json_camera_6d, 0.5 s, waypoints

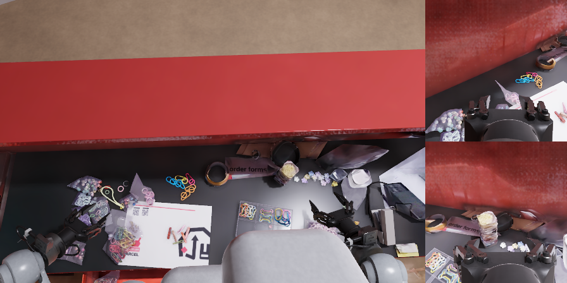R 368 188 1077, -25 -49 84, 95 -28 12, 89. L -366 225 1053, 42 -39 82, 85 49 -20, 60. Camera 1271, 0 -38 -92
{"right": {"position": [0.368, 0.188, 1.077], "rotation": [-0.173, -0.826, -0.536, 0.954, -0.276, 0.118], "gripper": 0.089}, "left": {"position": [-0.366, 0.225, 1.053], "rotation": [0.322, -0.779, -0.537, 0.848, 0.490, -0.202], "gripper": 0.060}}

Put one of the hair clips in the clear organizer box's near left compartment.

{"right": {"position": [0.368, 0.188, 1.077], "rotation": [-0.173, -0.826, -0.536, 0.954, -0.276, 0.118], "gripper": 0.089}, "left": {"position": [-0.255, 0.279, 1.080], "rotation": [0.624, -0.596, -0.505, 0.496, 0.802, -0.332], "gripper": 0.059}}
